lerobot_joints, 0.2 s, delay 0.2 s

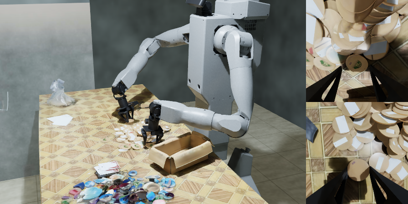R joints -55 -60 91 91 0 14 63, 452 -273 29, -26 31 -91, 77 63 0, 52. L joints 9 28 -40 -106 -61 39 86, 432 76 26, 10 -8 -99, -99 7 -11, 69. Camera 1023 1691 894, -33 -88 -34, -94 35 0
{"right_j1.pos": -55.5, "right_j2.pos": -60.0, "right_j3.pos": 90.6, "right_j4.pos": 91.4, "right_j5.pos": 0.4, "right_j6.pos": 13.6, "right_j7.pos": 63.4, "right_grip.pos": 58, "left_j1.pos": 9.2, "left_j2.pos": 28.3, "left_j3.pos": -40.1, "left_j4.pos": -106.4, "left_j5.pos": -61.3, "left_j6.pos": 38.9, "left_j7.pos": 86.2, "left_grip.pos": 76}

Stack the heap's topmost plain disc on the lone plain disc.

{"right_j1.pos": -55.2, "right_j2.pos": -59.6, "right_j3.pos": 90.7, "right_j4.pos": 90.6, "right_j5.pos": 1.0, "right_j6.pos": 13.9, "right_j7.pos": 62.9, "right_grip.pos": 46, "left_j1.pos": 8.8, "left_j2.pos": 27.8, "left_j3.pos": -40.1, "left_j4.pos": -105.0, "left_j5.pos": -60.6, "left_j6.pos": 38.5, "left_j7.pos": 84.6, "left_grip.pos": 80}
